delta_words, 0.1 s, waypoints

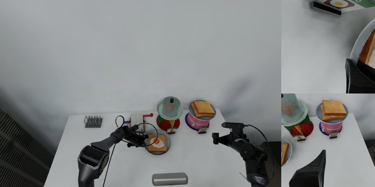R 405 697 381, 6 70 71, 100 -1 -7, 95. L -2 903 439, 49 87 9, 85 -50 16, 6. Camera 959, -2 71 70, 100 2 0

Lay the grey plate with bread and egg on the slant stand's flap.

R away 1 tipaway 0 open 1 L left 32 up 55 near 2 tipaway 0 close 6
